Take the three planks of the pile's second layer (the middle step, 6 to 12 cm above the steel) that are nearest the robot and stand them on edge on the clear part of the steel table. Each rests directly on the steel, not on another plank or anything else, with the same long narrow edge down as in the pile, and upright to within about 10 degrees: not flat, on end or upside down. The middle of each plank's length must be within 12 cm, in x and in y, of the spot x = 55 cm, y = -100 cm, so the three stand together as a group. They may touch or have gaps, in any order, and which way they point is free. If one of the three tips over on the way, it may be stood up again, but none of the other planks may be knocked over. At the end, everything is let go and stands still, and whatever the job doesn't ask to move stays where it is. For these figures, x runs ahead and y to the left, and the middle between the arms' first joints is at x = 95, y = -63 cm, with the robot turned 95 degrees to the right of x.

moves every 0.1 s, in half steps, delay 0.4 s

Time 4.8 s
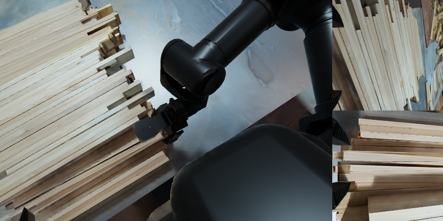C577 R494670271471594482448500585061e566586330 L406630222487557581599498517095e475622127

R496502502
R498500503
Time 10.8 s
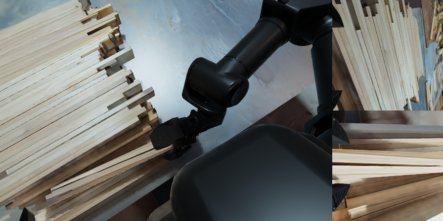C577 R492671257451583472459506591065e577599329 L406630222487557581599498517095e475622127

R443518481504498512500e430478479
R460516488504498508500e449482483
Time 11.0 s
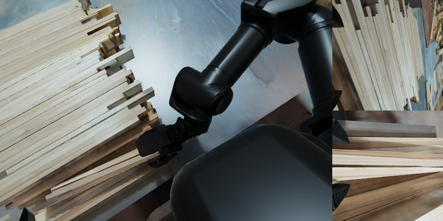C577 R481672251445578470459506591065e566597328 L406630222487557581599498517095e475622127

R476510496504500505500e469488489
R489504502e489494495
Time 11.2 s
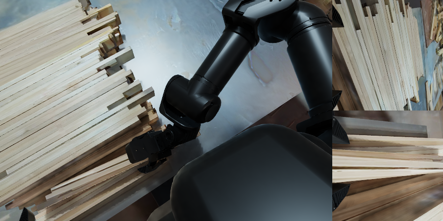C577 R472673247441575469458504591065e557594326 L406630222487557581599498517095e475622127

R498502503
hold
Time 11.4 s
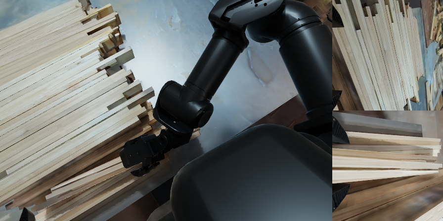C577 R467675245439573469457502590065e551592325 L406630222487557581599498517095e475622127

hold
hold
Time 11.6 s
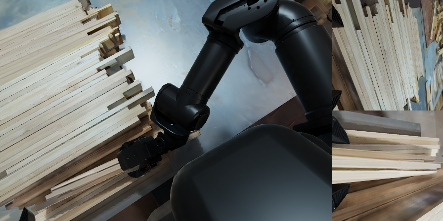C577 R465675244438572470457501590065e548592323 L406630222487557581599498517095e475622127

R499500502502500501467
R499500502500500500467
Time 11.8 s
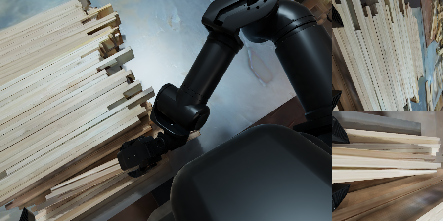C577 R465675244437572470457501590065e548592323 L406630222487557581599498517095e475622127

R500500500500500500472
R499500502500500500486
R500500500500500500488
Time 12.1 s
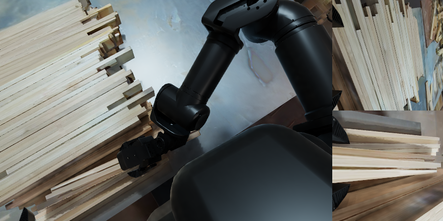C577 R465675244437572470457500590064e548592323 L406630222487557581599498517095e475622127

R500500500500500500488
R500500500500500500488
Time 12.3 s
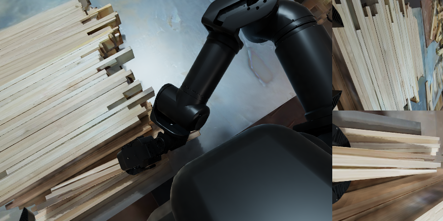C577 R465675244437572470457500590046e548592323 L406630222487557581599498517095e475622127

R508480506
R515460510
R533442522
R548434532
R564434541
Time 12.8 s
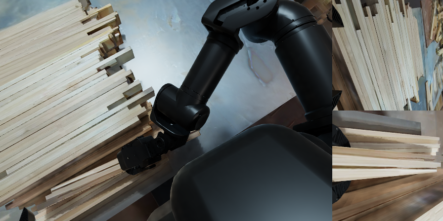C577 R466675245438572470457500590046e548591324 L406630222487557581599498517095e475622127

R570432542
R574430545
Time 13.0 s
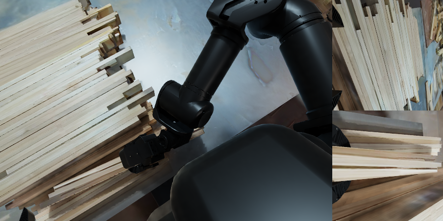C577 R469672246438573471457500590046e551588325 L406630222487557581599498517095e475622127

R574430545
R574432545
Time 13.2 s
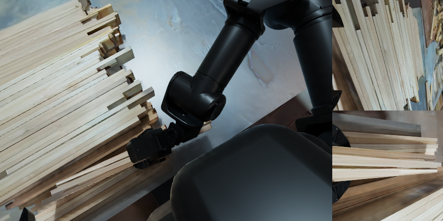C577 R475666250438573471457500590046e559583328 L406630222487557581599498517095e475622127

R572432546
R567432550
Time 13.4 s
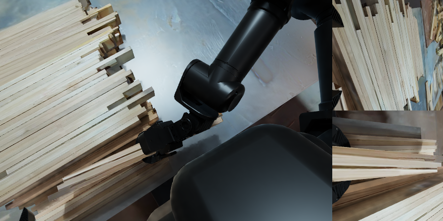C577 R482660255438573470457501590046e571577330 L406630222487557581599498517095e475622127

R564430555502504504490
R556432567502512504490
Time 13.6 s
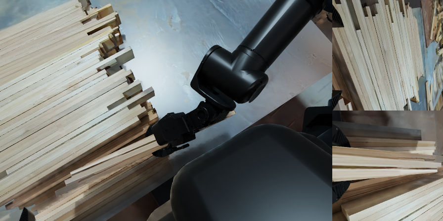C577 R490654260438573470457501590046e584572330 L406630222487557581599498517095e475622127

R547432573501518506490
R541430578503520507490
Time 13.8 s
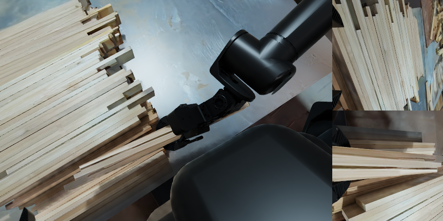C577 R499648265439573469457502590046e600569326 L406630222487557581599498517095e475622127

R542430581502520504490
R541430583502520504490
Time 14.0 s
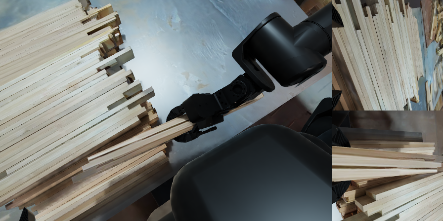C577 R506642270439573471459502591046e615570320 L406630222487557581599498517095e475622127

R540430587504522505490
R521454555503514507490
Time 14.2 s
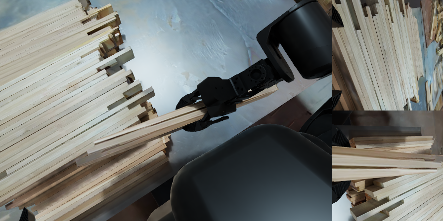C577 R511636278437573475465502594046e627573313 L406630222487557581599498517095e475622127

R500476522503506507490
R496492502
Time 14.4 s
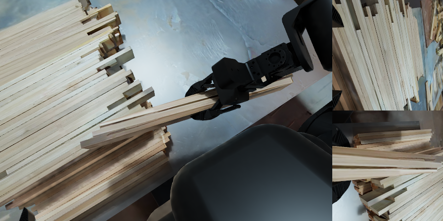C577 R517630285436573479471502596046e635578306 L406630222487557581599498517095e475622127

R496492502
R496492502
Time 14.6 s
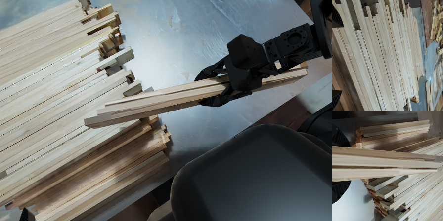C577 R521625292434573484477501597046e639582301 L406630222487557581599498517095e475622127

R496492502
R496494502
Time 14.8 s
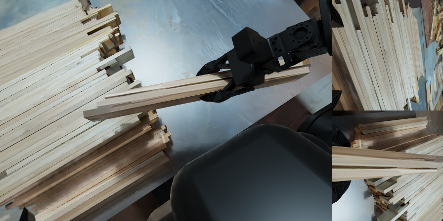C577 R521624294433572485478501598046e640583300 L406630222487557581599498517095e475622127

hold
hold
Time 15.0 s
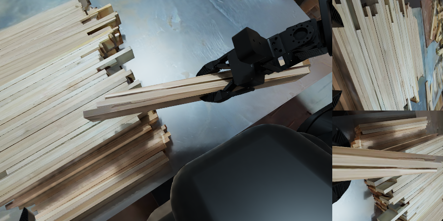C577 R521624294433572485478501598046e640583300 L406630222487557581599498517095e475622127

hold
R498500511500504500490e500502500
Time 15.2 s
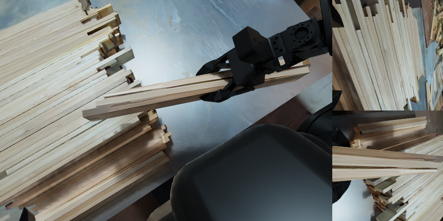C577 R521623294432572485478500598046e640583300 L406630222487557581599498517095e475622127

R495502543499512504490e504514493
R495508586499526509490e512532482
R500518625498538513490e517550471
R516538653498548513490e518562462
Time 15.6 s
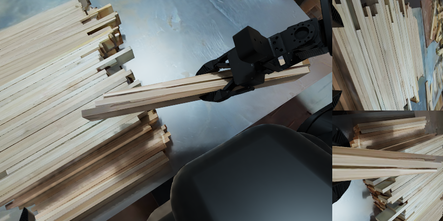C577 R520623294432572485479500598046e640583300 L406630222487557581599498517095e475622127

R535562666497554512490e517574453
R558592664494556508490e511582447
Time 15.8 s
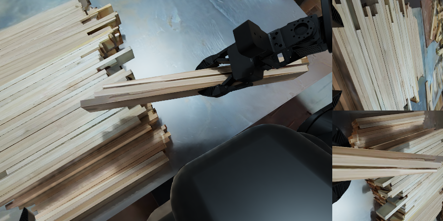C577 R520623300430570490484499599046e641585299 L406630222487557581599498517095e475622127

R577622648493556503490e506586444
R587648621494552498490e499586441
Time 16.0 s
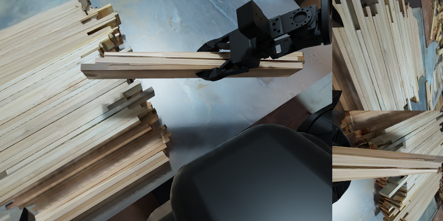C577 R520625314425566501500498600046e642591296 L406630222487557581599498517095e475622127

R587666585492546494490e491582441
R579670548488538492490e486576445
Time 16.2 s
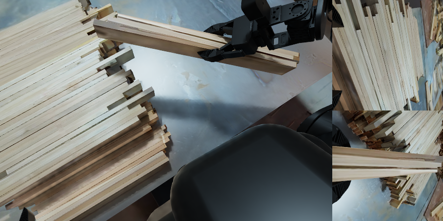C577 R525632333424563516520498598046e644598291 L406630222487557581599498517095e475622127

R563660518489530491490e482566452
R544636499492522490490e482554459
